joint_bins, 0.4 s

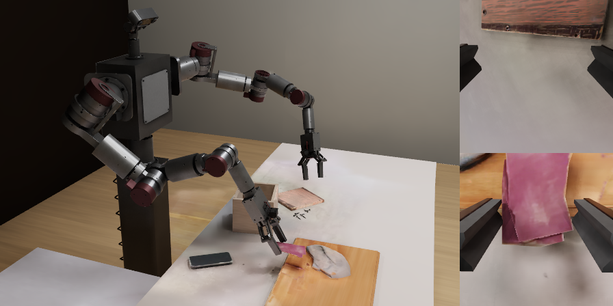R joints 140 -91 -66 -65 -8 83 -4, 603 -291 78, 49 8 -87, 2 -100 -8, 57. L joints 17 52 -2 -48 -111 53 111, 589 327 59, 21 -42 -88, -75 51 -42, 82. Camera 933 -1681 912, -32 88 -34, 94 34 0

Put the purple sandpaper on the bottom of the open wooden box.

168 112 69 134 178 178 196 51 128 128 128 128 128 128 128 255
